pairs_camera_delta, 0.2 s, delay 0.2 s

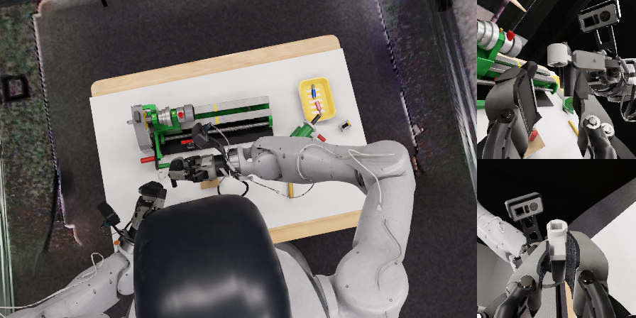R -169 35 1163, -99 15 1, -7 -51 86, 14. L -206 77 1174, 39 -91 -14, 58 36 -73, 30. Camera 1361, 0 -15 -99

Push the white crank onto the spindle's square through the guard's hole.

R: position x=+0 y=+0 z=+0 rotation rx=+0.0 ry=+0.1 rz=+0.0 grip=-14 | L: position x=+5 y=-12 z=-3 rotation rx=+0.1 ry=+0.2 rz=-0.1 grip=+1
